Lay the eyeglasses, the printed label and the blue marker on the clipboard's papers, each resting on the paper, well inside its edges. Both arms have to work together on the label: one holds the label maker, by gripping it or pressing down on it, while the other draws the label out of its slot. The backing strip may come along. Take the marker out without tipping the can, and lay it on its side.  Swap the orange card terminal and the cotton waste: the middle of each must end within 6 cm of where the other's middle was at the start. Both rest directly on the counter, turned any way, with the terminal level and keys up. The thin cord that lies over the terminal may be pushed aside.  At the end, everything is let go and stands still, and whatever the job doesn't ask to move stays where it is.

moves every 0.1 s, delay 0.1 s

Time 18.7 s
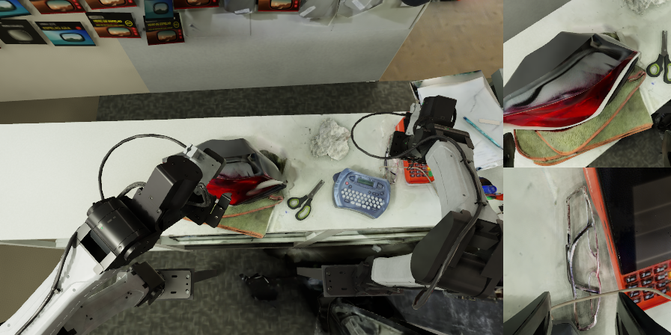C571 R603699329521594526596486476044 L478654296533580549583500444098

R502511498498498497500
R502508500
R502507500
R501507500
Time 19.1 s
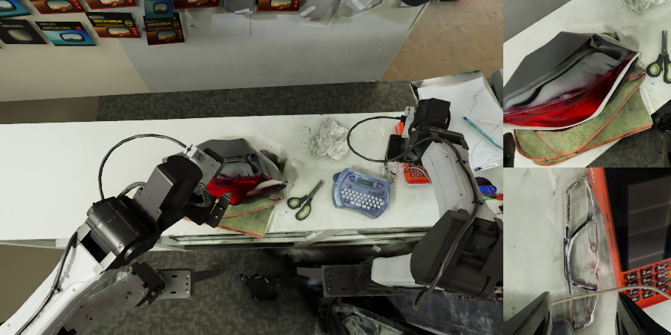C571 R603700329522594526596484477044 L478654296533580549583500444098

R501507500
R500507499
R500506499
R500505499
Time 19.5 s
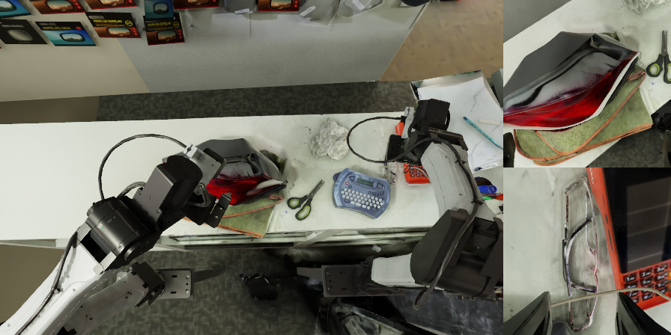C571 R603701329522594526596484477044 L478654296533580549583500444098

R500504500
R500503500
R500504499
R500504499
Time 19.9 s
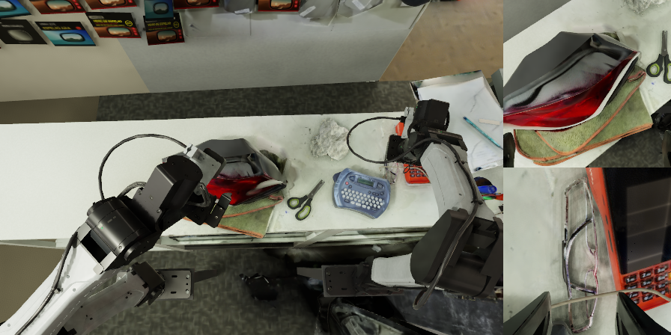C571 R603701329523594526596483477044 L478654296533580549583500444098

R500503499
hold
hold
hold
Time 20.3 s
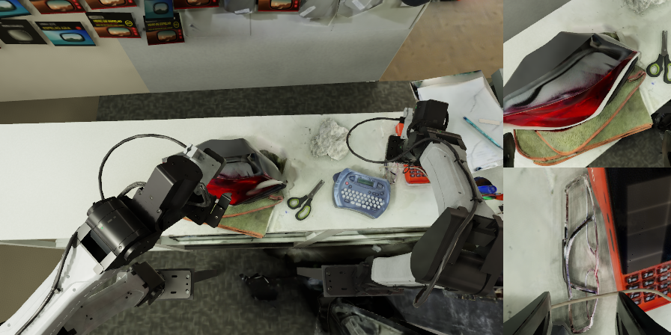C571 R603702329522594526596483477044 L478654296533580549583500444098

hold
R501510501
R503519503
R504532505
R506537508
R507534510
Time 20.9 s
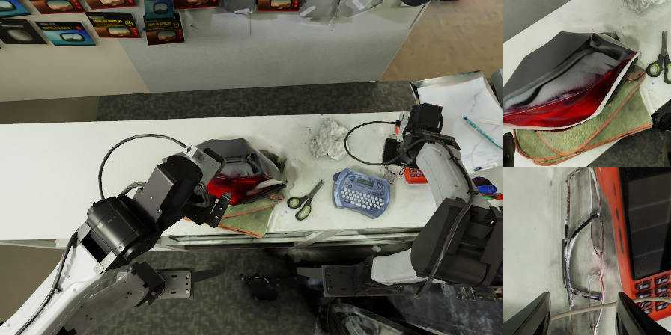C571 R603711328521595522596483478044 L478654296533580549583500444098

R507527512504500499500
R507519513505500499500
R507514512505500499500
R506507509504500499500
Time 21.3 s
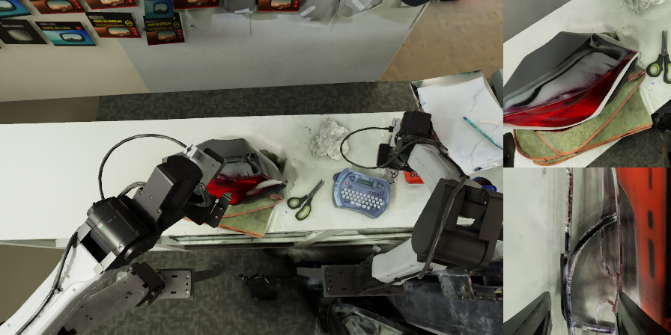C571 R604719330522595523596483479044 L478654296533580549583500444098

R504503506
R503500504
R502500502
R502500501
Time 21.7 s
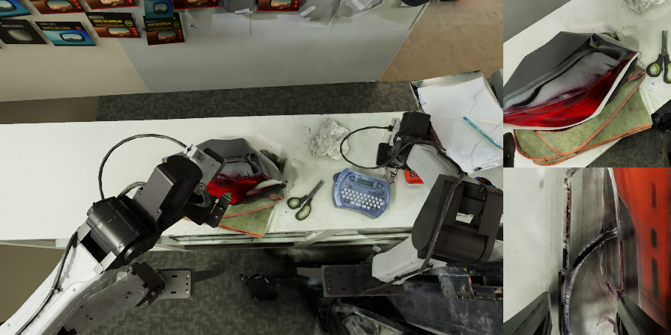C571 R605720332523594525596483479044 L478654296533580549583500444098

hold
hold
hold
hold
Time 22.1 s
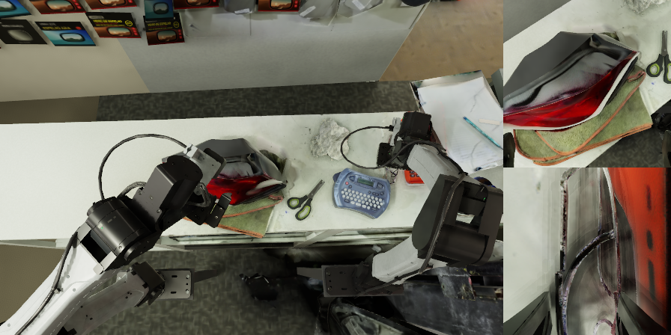C571 R605720332523594526596483478044 L478654296533580549583500444098

R500500500500500501477
R499500500500500501477
R499500500500500500487
R499500500500500500492
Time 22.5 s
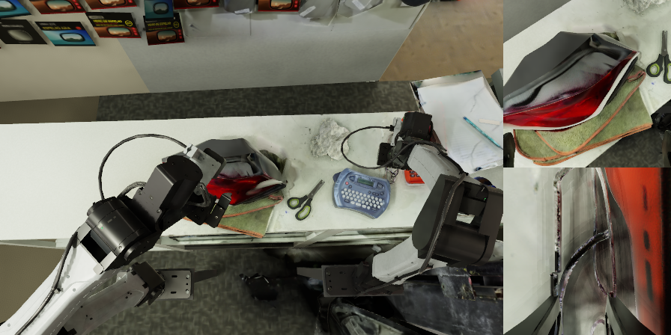C571 R606720332523594526596483478031 L478654296533580549583500444098

R500500500500500500492
R499500500500500500491
R498497506
R496494512
R495494525
R493493536
R492490540
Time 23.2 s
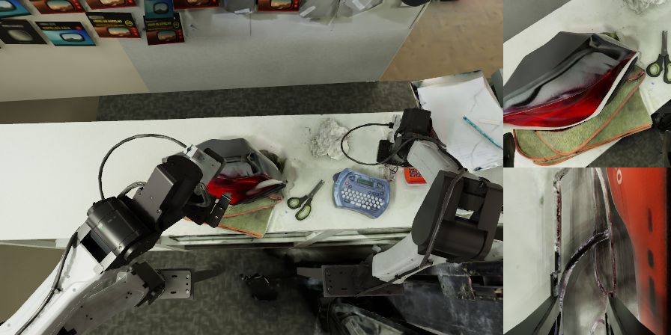C571 R604720339522594526596484479031 L478654296533580549583500444098

R493488536
R496475523
R498464513
R499455505
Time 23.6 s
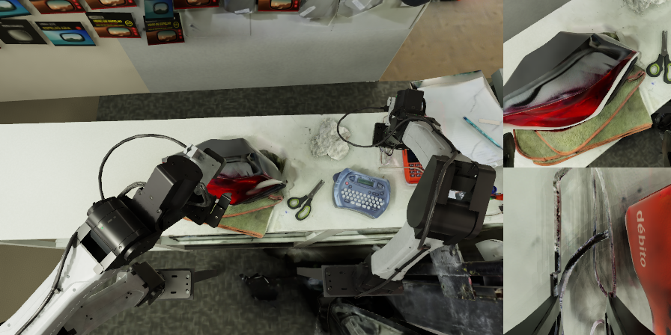C571 R603715347521594526597484479031 L478654296533580549583500444098

R499451502
R498455501
R498459500
R498468499
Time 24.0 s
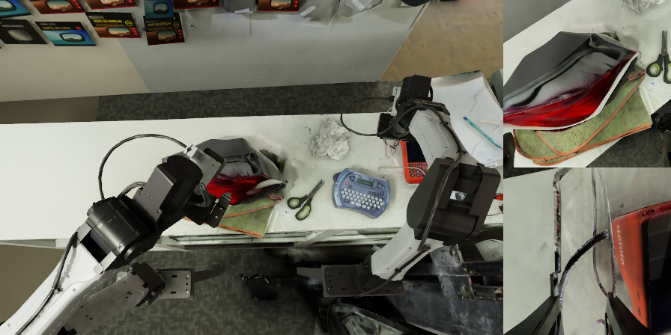C571 R603707348521595524596484479031 L478654296533580549583500444098

R499475499
R499479500502501499490
R500479503504501498490
R500478505505501498490
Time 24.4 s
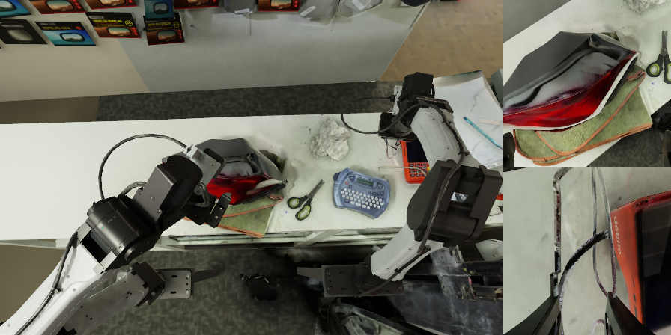C571 R602706347520596521597484479031 L478654296533580549583500444098

R500478506505501498490
R500480506505501498490
R500486504503501499490
R500495501
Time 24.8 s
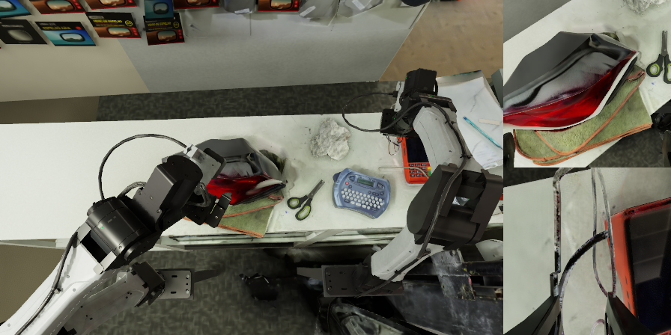C571 R602701348522594526596484478031 L478654296533580549583500444098

hold
R500504499
R500503499
R500503500
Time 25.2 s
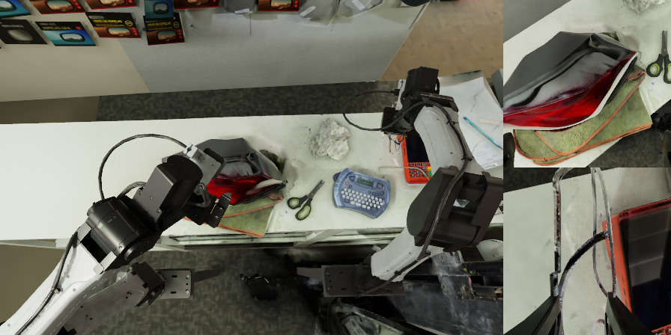C571 R602700348522594525596484477031 L478654296533580549583500444098

R500503500
R500503500
R500503500
R500503500
R500503501
R500503500
R508499501500498500490
R515495501500496499490
R534493501499491499490
R550494501498487499490
R566498500497482499490
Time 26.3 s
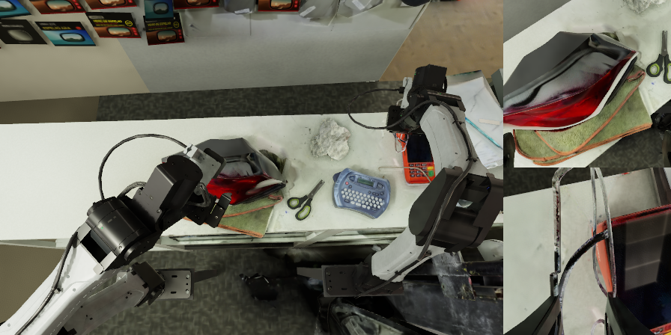C571 R611697349523593528597482481031 L478654296533580549583500444098

R570503499496478499490
R570506500496474500490
R568508501496471500490
R564513502496471501490
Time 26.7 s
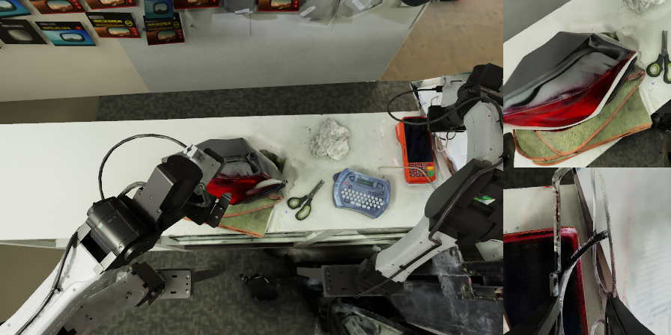C571 R641697350521593529598478498031 L478654296533580549583500444098

R560518501496471501490
R545529499496474502490
R532536498496477503490
R513538497497483504490
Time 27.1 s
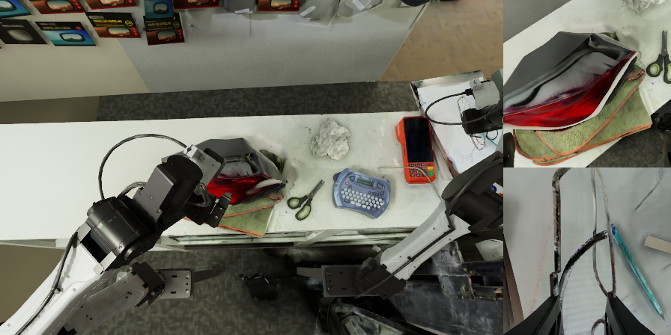C571 R660704349517594529596477517031 L478654296533580549583500444098

R502534500498488504490
R495526502500491503490
R495522503501494502490
R495520501501496503490
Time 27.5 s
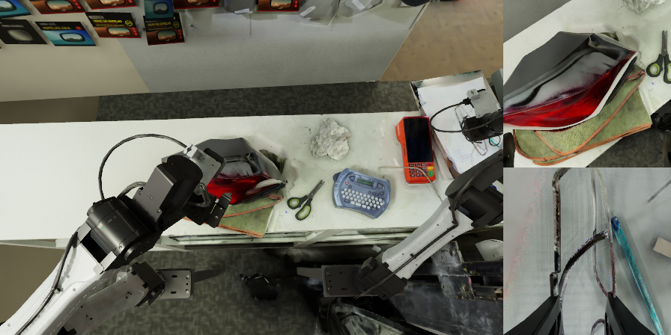C571 R661709349515594529595478523031 L478654296533580549583500444098

R495516501501497503490
R495513501501497503490
R494512500500497504490
R494512499500497504490
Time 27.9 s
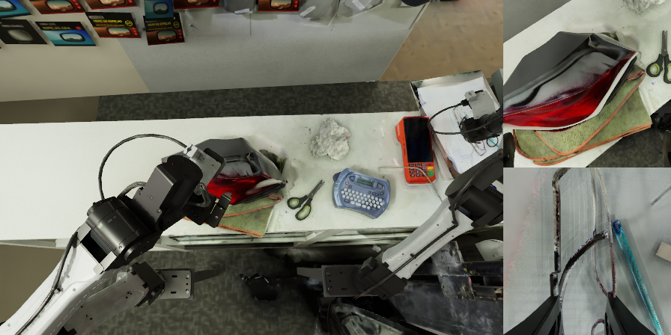C571 R661710350516594530594477524031 L478654296533580549583500444098

R494512499500497504490
R494511498499498503490
R496510498499499503490
R498506499
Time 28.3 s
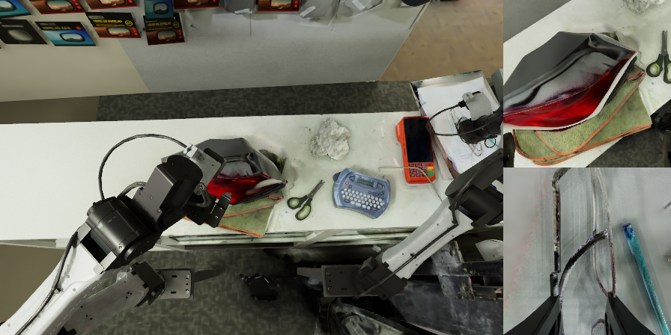C571 R660713350512595530595480526031 L478654296533580549583500444098

hold
hold
hold
R500499500500500500526
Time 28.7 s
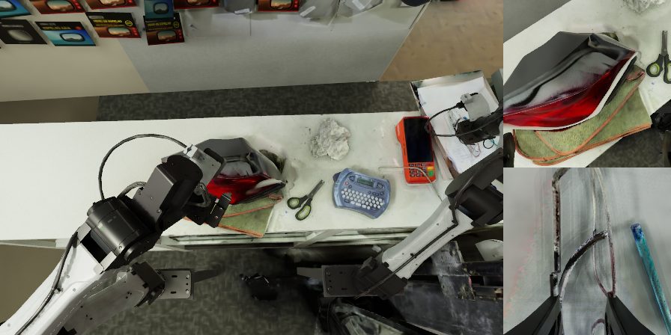C571 R659713350512595530595480526031 L478654296533580549583500444098

R500499500500500500526
R500499500500500500518
R501499499
hold
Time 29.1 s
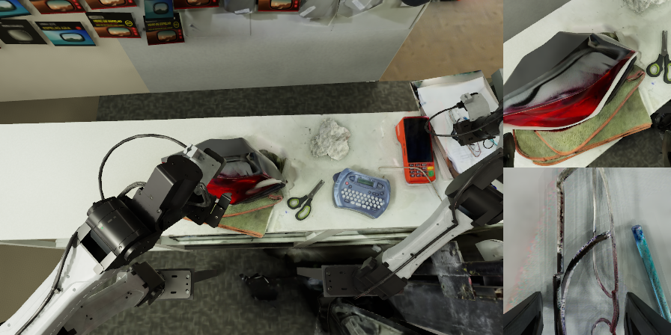C571 R659713350511595530595480526055 L478654296533580549583500444098

hold
R499490498
R499480497
R493469497500502500500
R489458499500503500500
R467455502499510501507
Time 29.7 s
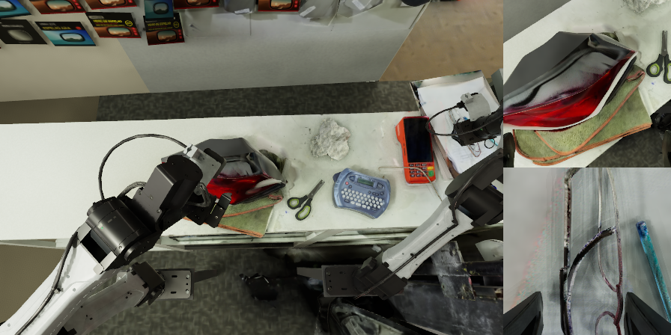C571 R657711348509596527595484525057 L478654296533580549583500444098

R447450505499516502507
R425453508498522503511
R415459507497526505507
R415471503495531506510
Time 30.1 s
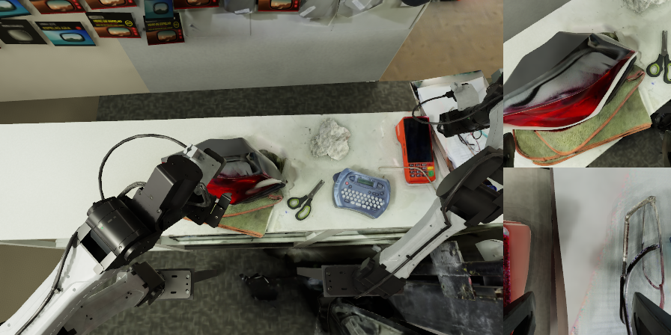C571 R637702353508597524598489515068 L478654296533580549583500444098

R419481499494534507507
R421486496493535506511
R421486496494536506507
R421484497494536505510
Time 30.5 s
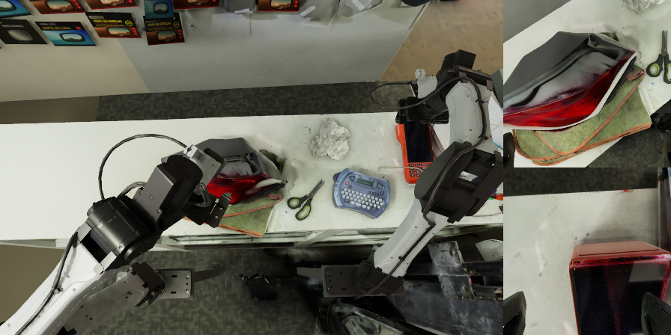C571 R608702355504599514599497490081 L478654296533580549583500444098

R420484498495536505507
R424486499495535505510
R428488502496534505507
R441494503496531504507
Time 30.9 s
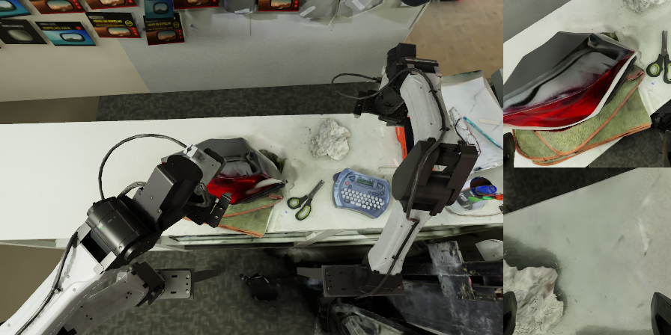C571 R581700357500600507593503464093 L478654296533580549583500444098

R451505500495528504500
R470512497495521503500
R483511497496516501500
R495505498498511500500
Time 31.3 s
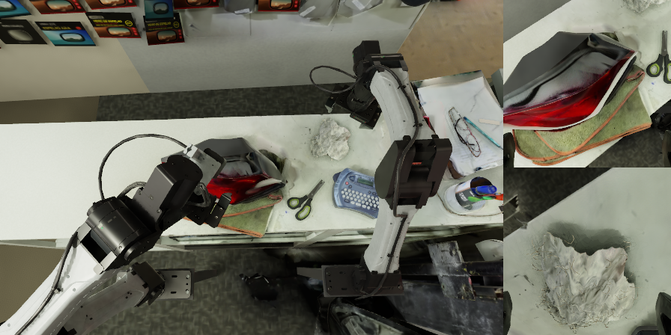C571 R567703357496600503585505447096 L478654296533580549583500444098

R500502499499507499500
R501500499500504498500
R502500499500503498500
R502500499
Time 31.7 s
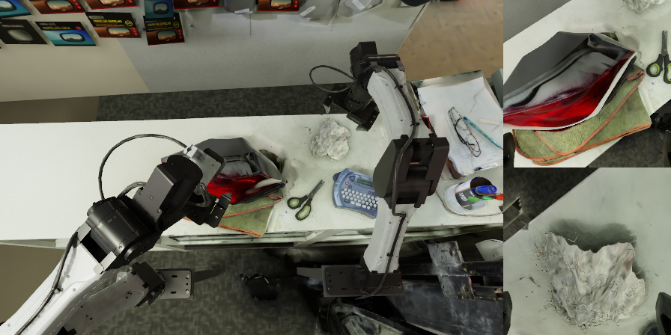C571 R567703357496600503582505443096 L478654296533580549583500444098

R502500499
hold
hold
hold
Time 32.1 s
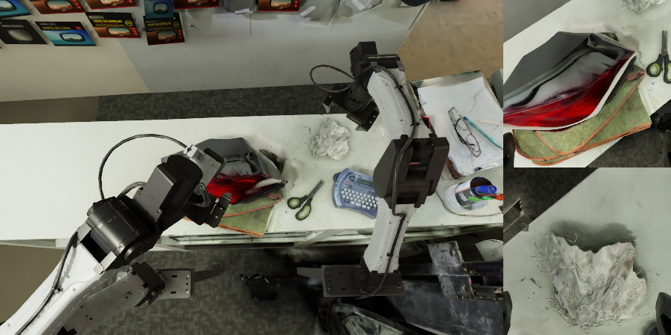C571 R567704357496600503581505441096 L478654296533580549583500444098

hold
hold
hold
hold
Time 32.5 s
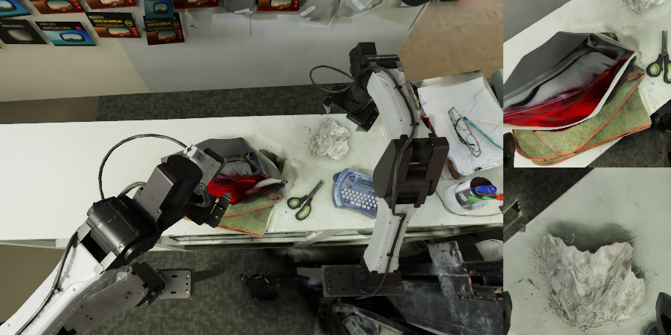C571 R567704357497600502581504441096 L478654296533580549583500444098

hold
hold
R500509499
R501519498
R501530498501501500500
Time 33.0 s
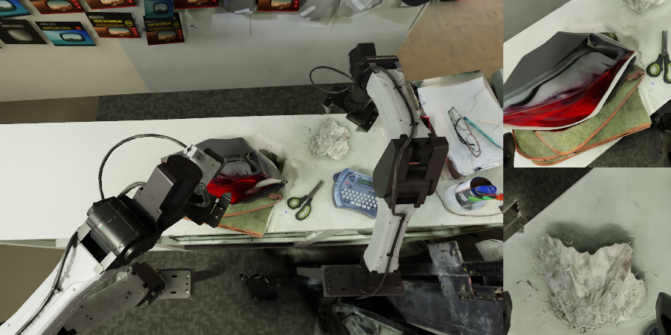C571 R567708355497600500581502441096 L478654296533580549583500444098

R501532502
R501529508504502500500
R501525511505501500500
R501522511504501500500
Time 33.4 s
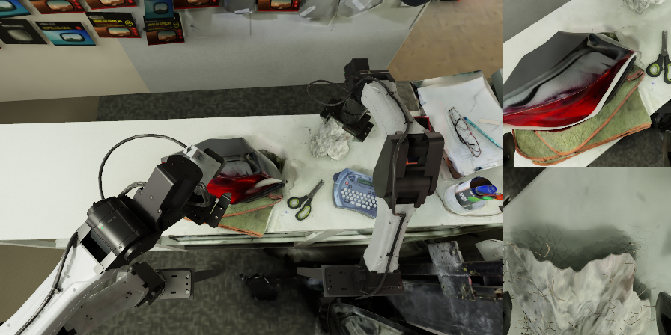C571 R567717355497600502580503441096 L478654296533580549583500444098

R500523507
R500518505
R501511504
R501506502
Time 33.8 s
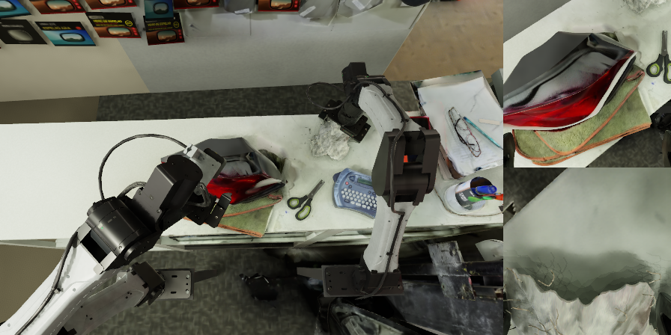C571 R567721356497600503580504441096 L478654296533580549583500444098

R501505501
R501505500
R501504500
R501504500
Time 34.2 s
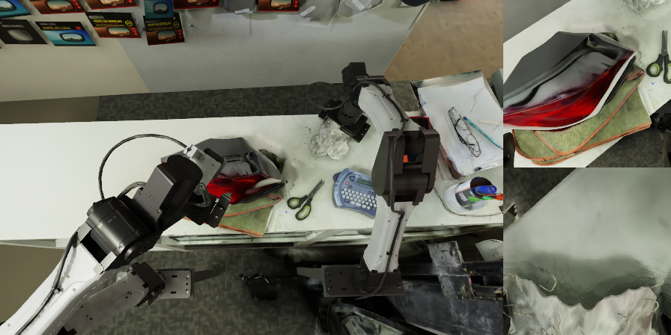C571 R567721356497600503580504441096 L478654296533580549583500444098

R501504499
R501502500
R500502500
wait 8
R500502500500500501482
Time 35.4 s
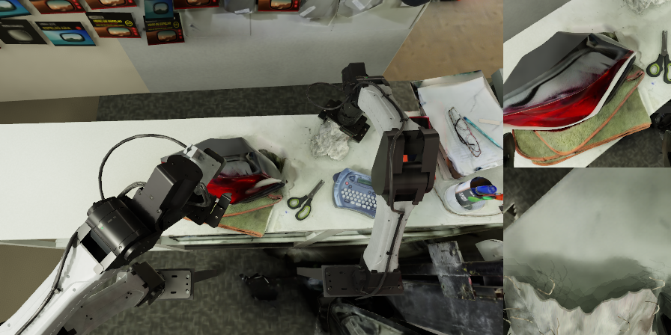C571 R567722356497600503580504440096 L478654296533580549583500444098

R500502500500500501482
R499501501501500501490
R498501500501499501492
R498501500501500501492
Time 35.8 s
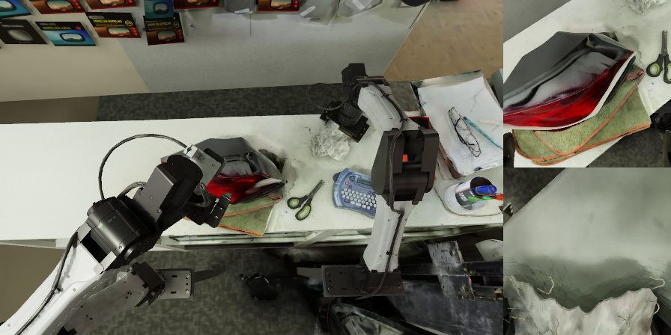C571 R567722356498600502580503440088 L478654296533580549583500444098

R498501500501500501492
R499494500
R499488500
R499479500
R498469500
R498465501
R500464502
R501469501
R501472500
